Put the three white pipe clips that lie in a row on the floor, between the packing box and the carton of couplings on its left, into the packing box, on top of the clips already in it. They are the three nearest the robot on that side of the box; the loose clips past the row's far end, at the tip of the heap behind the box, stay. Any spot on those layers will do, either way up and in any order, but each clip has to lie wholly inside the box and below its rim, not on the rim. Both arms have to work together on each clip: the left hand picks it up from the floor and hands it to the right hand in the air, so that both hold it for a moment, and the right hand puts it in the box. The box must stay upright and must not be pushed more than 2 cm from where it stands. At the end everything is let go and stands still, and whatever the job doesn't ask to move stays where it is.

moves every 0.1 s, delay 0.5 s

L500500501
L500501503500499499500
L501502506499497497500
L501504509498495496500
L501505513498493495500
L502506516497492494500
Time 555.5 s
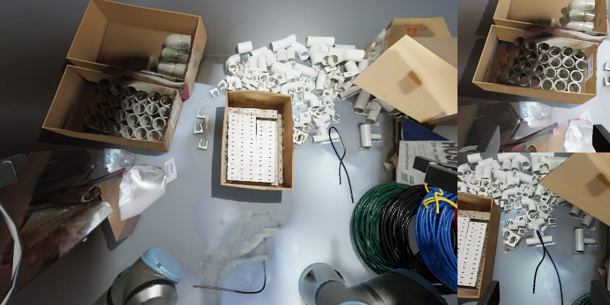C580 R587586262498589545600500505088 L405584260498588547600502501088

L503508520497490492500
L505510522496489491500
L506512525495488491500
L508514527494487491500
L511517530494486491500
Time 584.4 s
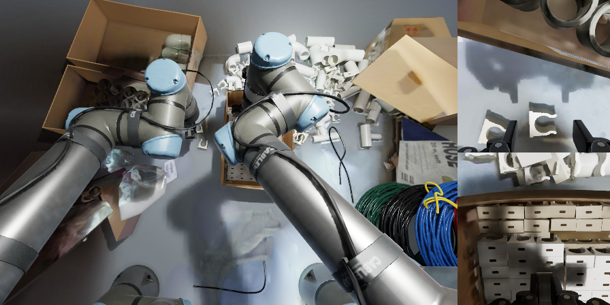C580 R516666303499599489600500495014 L467672302500600500488500599057

R500499499 L500517499
R500498500 L500513499
R500497500 L500511499
R499495500 L500506499
R499494500 L500504498
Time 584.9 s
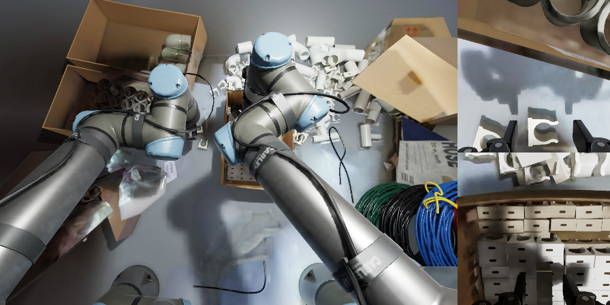C580 R516666303499599489600500495040 L467677302500600500488500599057

R498492500 L500502499500501500460
R498492500 L500501499500501500460
R497491499 L500500499500501500460
R497491499 L500499499500500500460
R496491499 L500498499500500500470
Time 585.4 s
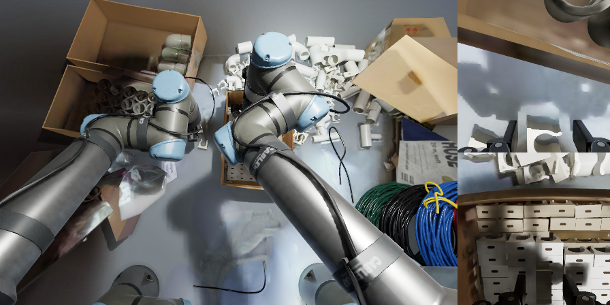C580 R516666303499599489600500495040 L467682302500600500488500599057

R495491499500500502500 L500498499500500500470
R494490499500500505500 L500492499500500499470
R493489498501500507500 L501486499500500498490
R494489499501500508500 L502482499500500497490
R495491498501500506500 L501485500
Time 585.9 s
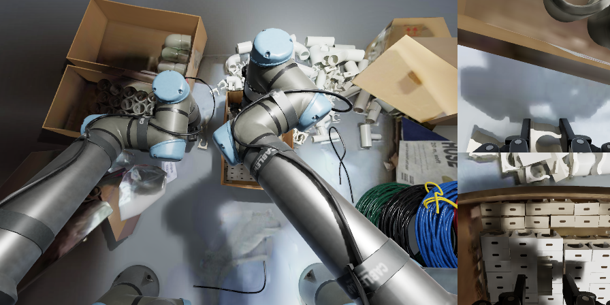C580 R516663302499599489600500495040 L467682302500600500489500599031

R495491499501500506500 L502485500500501495490
R494491498501500506500 L503484500501501492490
R492490498501500508500 L504482499501502489490
R493491497501499507500 L504483498501501490490
R492491497501499508500 L505484497500501490490
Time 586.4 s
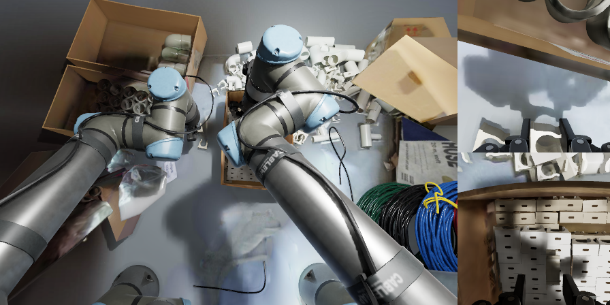C580 R513659302492599489600508495040 L467678301502600500489501599031

R492490497501500508500 L506484496500501490490
R491489498501500509500 L506484496500502490490
R492490497502500508500 L506485496500502491490
R491490497502499508500 L506485496501501491490
R490490497502500508500 L507485496501501490490
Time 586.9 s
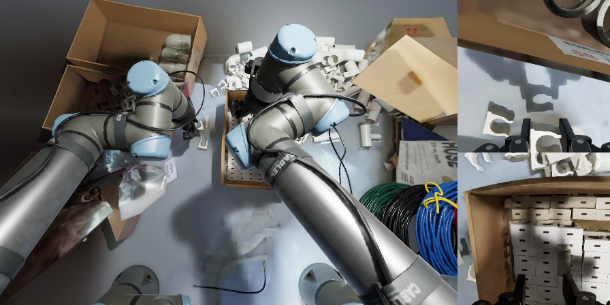C580 R511656301482598490598517495040 L469672301514599500491501600031

R489489497501500509500 L508485496501501490490
R490490497501500509500 L508485496500501490490
R490489497501500509500 L508486496500501490490
R490489497502500510500 L509486496501501490490
R489488497502500510500 L510486495501501490490
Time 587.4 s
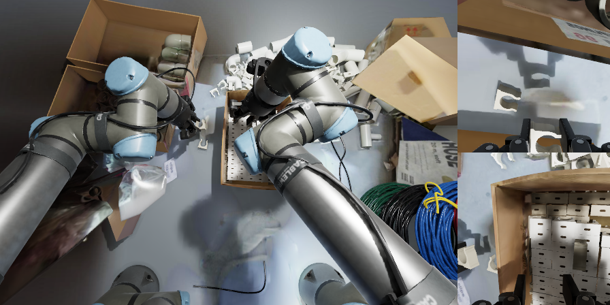C580 R507653300471595492596529496040 L472665300529596500493502600031

R490489496502500510500 L509486495501501491490
R489488497502500509500 L509486496501501490490
R489488497502500510500 L510486496501501490490
R488487497502500511500 L511486496501501490490
R489488497502500511500 L510487496501501491490
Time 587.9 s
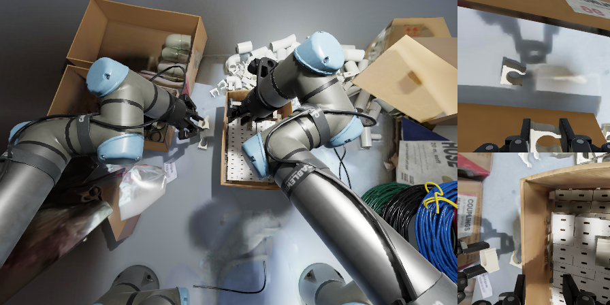C580 R503649298458590494591542497040 L475659299544590500495502600031

R489487497502500510500 L510487497501501490490
R488486498503500510500 L510487497501501490490
R488486498503500511500 L511486498501501490490
R489486498502500511500 L511487498501501490490
R494492499501500507500 L507491499500501494490
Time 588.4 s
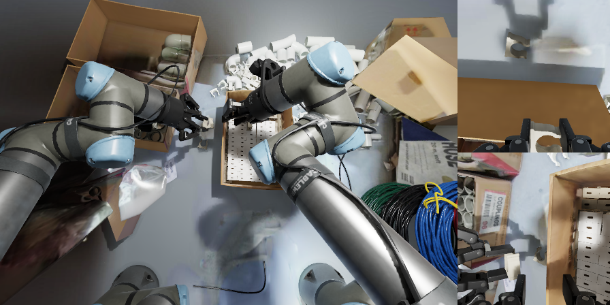C580 R497644297443582496582557498040 L480652297558581501496501600031

R497497499 L503496499
hold
hold
hold
L504497499
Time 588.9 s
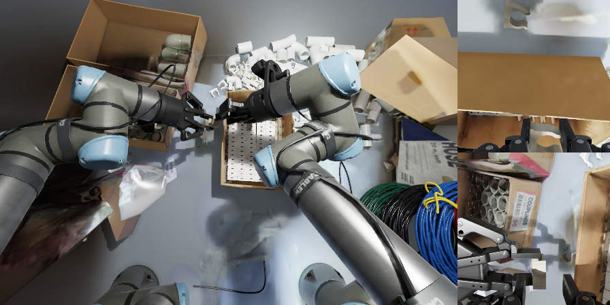C580 R493639296431572499572569501040 L485647296569572501498500600031

L508495499
L510492499
L510490501
L508491501
L506493501
L503496500
L501497500
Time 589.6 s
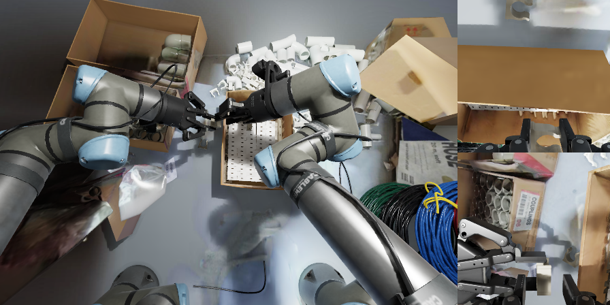C580 R492638296429571499571571501040 L487645296570571500499501600031

hold
hold
hold
R500500500500500500460
R500499500500500500460
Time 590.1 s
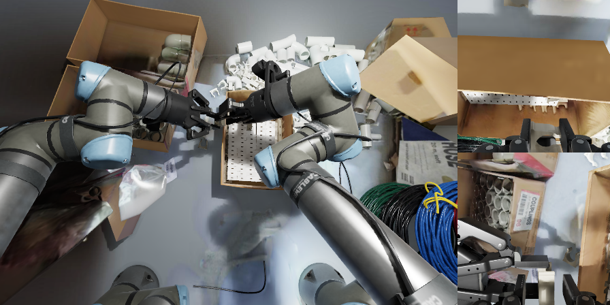C580 R492638296429571499571571501040 L490642296570571501499501600031

R500499500500500500461
R500499500500500500477
R500499500500499500486
R500499500500499500486
R500499500500500500486
hold
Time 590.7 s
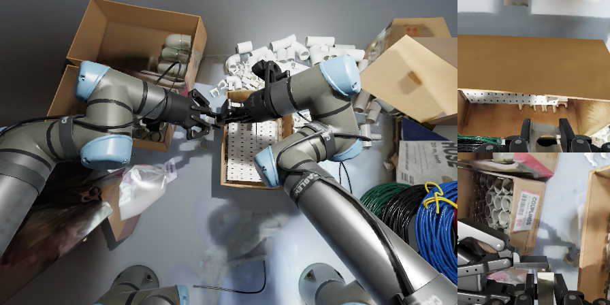C580 R492638296429571499571571501019 L490642296570571501499500600031

hold
hold
hold
L500500500500500500526
L501500500500500500526
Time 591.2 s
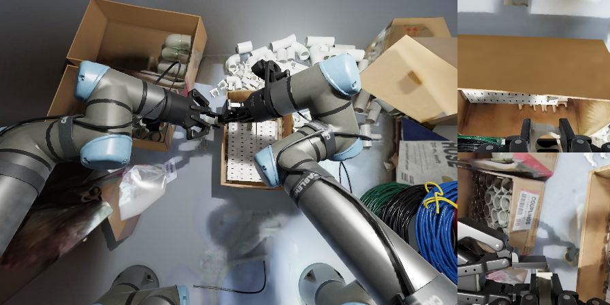C580 R492638296430571499571570501015 L490642296570571501499500600031

R505502500500499499490 L495503499500500500526
R510506499499500497490 L490506499500500500518
R514509499499500496490 L485508498500500500506
R515510499498500492490 L486508497501501503500
R515511498498500489490 L486510496502501507500
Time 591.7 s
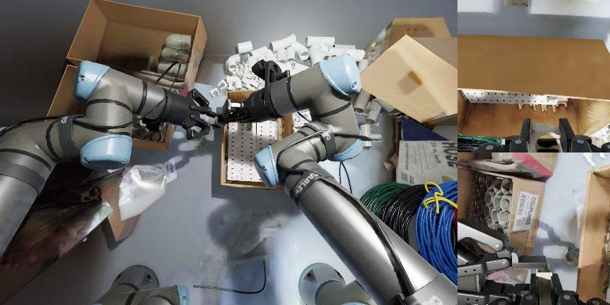C580 R492638296430571499571570501015 L490642296570571501499500600031

R514510498497500487490 L486510496502502510500
R513511497498500488490 L487511496502502511500
R513511498497500487490 L488511495502503512500
R513512497498500487490 L489511496503503513500
R512511497498501487490 L490512494502504514500
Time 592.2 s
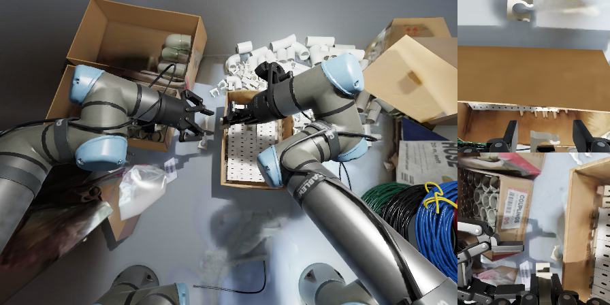C580 R497641295435576498576565500015 L485645295569572501499500600057

R512512497498501487490 L491513495502504514500
R512511497498501487490 L491513495502504513500
R511512497498500487490 L491513496502503513500
R512514497498500487490 L492514495501503513500
R511513498498500487490 L493514495501504513500
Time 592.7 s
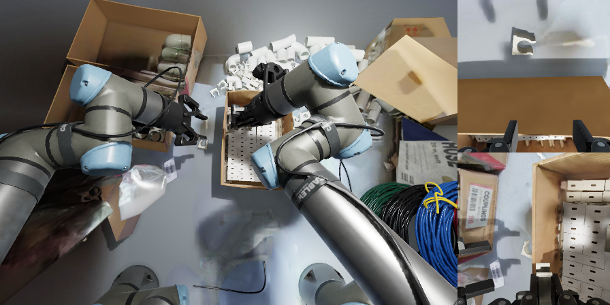C580 R503646294451587495587549498015 L480650293554584501504496600057

R511514497497500487490 L494516496501504513500
R510514497497501488490 L495516497501504512500
R509513497498501488490 L496515497501503512500
R507510498499501491490 L496511497501503508500
R505509499499500492490 L497510497500502508500
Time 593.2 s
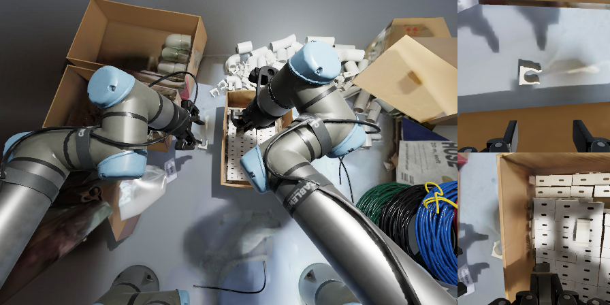C580 R508651293470595493595530496015 L476656290535594501510495599057

R505510499499500493490 L497510498500502507500
R506511499499500492490 L498511499500502509500
R506510498499500492490 L498509500500503507500
R505509499498500493490 L499509499500502507500
R503507499499500495490 L499505500500501504500
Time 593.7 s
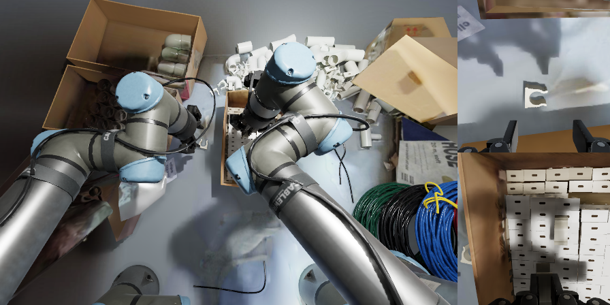C580 R512656291486599491599513495015 L474662289519598501517496599057

R503506500 L499505500500501504500
R502507499 L499506499500501503500
R503507499 L499507500500501504500
R503507499 L499506500500501503500
R503506500499500498490 L499506500499501503500
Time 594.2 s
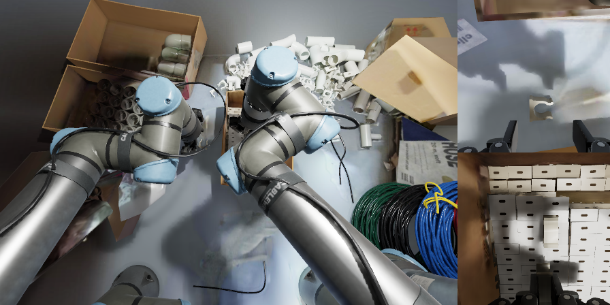C580 R514659291497599489600503495015 L473666288508600500520498598057

R503506500 L500504500500501503500
R503506500 L500503501
R501505500 L500503500
R501505500 L499504500
R502505500 L499504500
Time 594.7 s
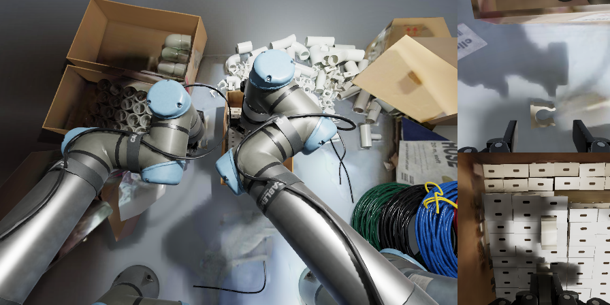C580 R514661290498599489600501495015 L472668288502600500522499598057

R502505499 L499504500
R502505499 L500504500
R502505500 L500504500
R501505500 L500504500
R502506500 L500504499
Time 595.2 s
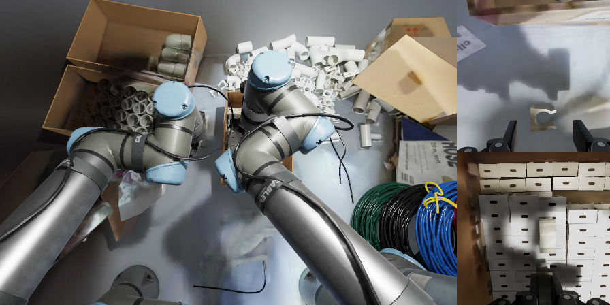C580 R515663291499599489600500495015 L472669288500600500523500597057

R502505500 L499504499
R502505500 L499504499
R502505500 L500504500
R502505500 L500504500
R502504500 L500503500
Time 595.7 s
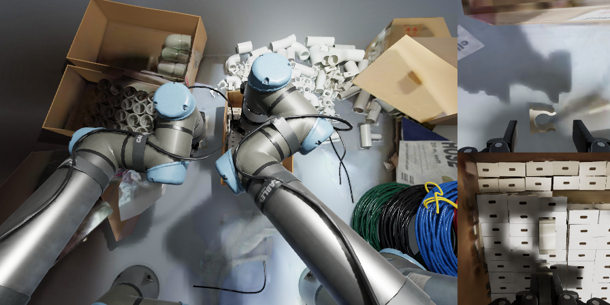C580 R515664290499599489600500495015 L472671288500600500523500597057

R502503500
R502502500
R501502500
hold
hold
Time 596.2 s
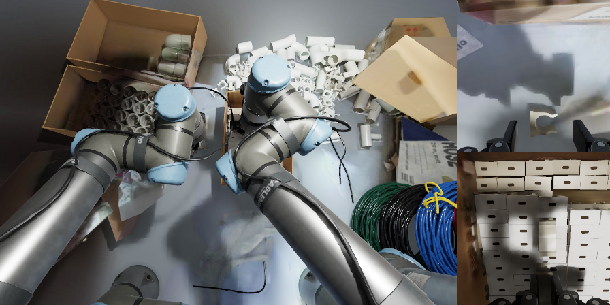C580 R515665290499599489600500495015 L472672288500600500523500597057

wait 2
R500500500500500500526 L500505500
R500500500500500500526 L500511500
R500500500500500500526 L500515500
R500500500500500500516 L500515500
L500515500
R500499500 L500515500
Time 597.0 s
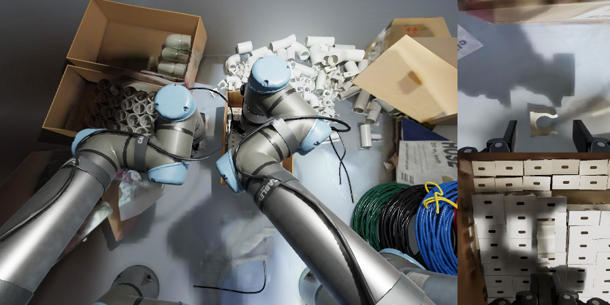C580 R515666290500599489600500495015 L472672288500600500523500597057

R500498500 L500512500
R500497500 L500509500
R500495500 L500505500
R500494500 L500504500
R499493500 L500501500500500500460
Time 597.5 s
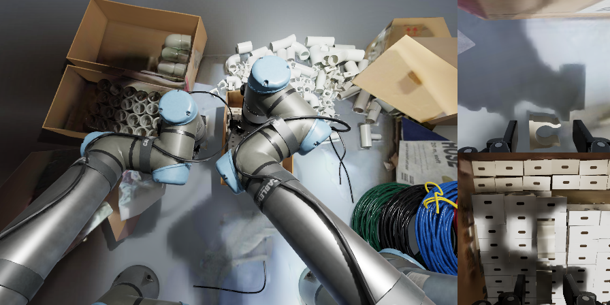C580 R515666290500599489600500495041 L472679288500600500523500597057

R499493500 L500500500500500500460
R498492500 L500499500500500500460
R498492500 L500498500500500500460
R497492500501500502500 L500497501500500500470
R496491499501500503500 L500497501500500500470
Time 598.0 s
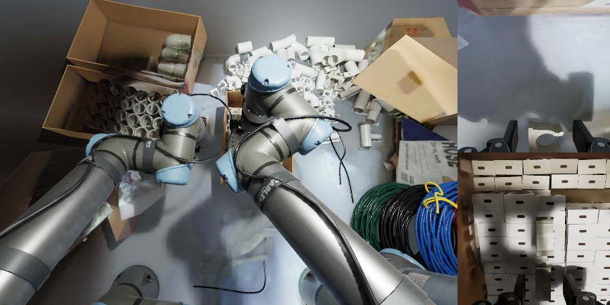C580 R515665290500599488600500495041 L472682288500600500523500597056

R495491498501500505500 L500491501500499499470
R495490498501500506500 L501486501501499497490
R496490498501500507500 L501481501501499496490
R496491499501500506500 L501485501501499497490
R496492498500500506500 L502485499500498495490
